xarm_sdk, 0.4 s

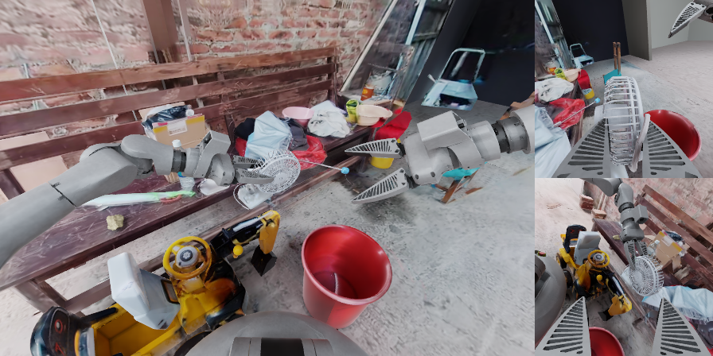R 459 -165 762, 33 76 -56, 89 -5 45, 118. L 583 46 680, 38 -84 -39, -93 -34 -16, 55. Base. Camera 42 28 1059, 80 2 -60, 2 -100 0
right.set_servo_cartesian([459.1, -164.8, 761.6, 141.3, -43.7, 115.8])
right.set_gripper_position(836)
left.set_servo_cartesian([583.4, 46.3, 680.0, -157.5, -65.3, -90.2])
left.set_gripper_position(388)
base.move(0.0, 0.0, 0.0)

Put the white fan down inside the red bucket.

right.set_servo_cartesian([459.2, -164.9, 761.7, 141.3, -43.6, 115.7])
right.set_gripper_position(849)
left.set_servo_cartesian([568.6, 39.2, 677.3, -152.7, -62.5, -99.0])
left.set_gripper_position(99)
base.move(0.1, -0.1, 0.0)
